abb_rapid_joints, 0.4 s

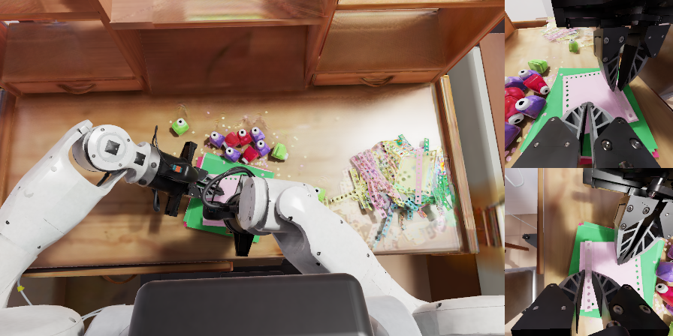R joints -99 -75 47 -123 -74 51 89, 187 34 25, 3 33 -94, 100 -8 1, 10. L joints 81 -41 -49 -99 -3 -1 -66, 246 67 17, -21 -73 -65, -96 28 -1, 0. Camera 96 -2 832, 23 -1 -97, -3 -100 0
T_ROB_R: MoveAbsJ [-99.1,-75.0,47.3,-123.3,-74.0,51.4,88.9], vmax, fine, tool0;
T_ROB_R: g_MoveTo 10.1;
T_ROB_L: MoveAbsJ [80.6,-41.5,-49.1,-98.6,-3.4,-0.6,-65.6], vmax, fine, tool0;
T_ROB_L: g_MoveTo 0.0;

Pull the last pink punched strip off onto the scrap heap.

T_ROB_R: MoveAbsJ [-104.1,-75.8,52.0,-123.2,-68.0,45.9,82.5], vmax, fine, tool0;
T_ROB_R: g_MoveTo 25.1;
T_ROB_L: MoveAbsJ [80.6,-41.4,-48.9,-98.4,-3.1,-0.4,-65.5], vmax, fine, tool0;
